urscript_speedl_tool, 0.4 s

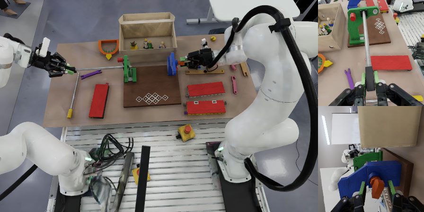R 120 851 676, -99 11 -6, 11 99 6, 51. L -441 763 560, 77 64 4, 5 0 -100, 17. Camera 939, -1 90 43, 100 1 0

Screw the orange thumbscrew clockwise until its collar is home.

speedl(in_tool([0.000, 0.000, -0.002, 0.01, 0.02, -1.97]), a=5) # right
rq_move(100) # right
speedl(in_tool([0.000, 0.000, 0.000, 0.00, 0.00, 0.00]), a=5) # left
rq_move(254) # left
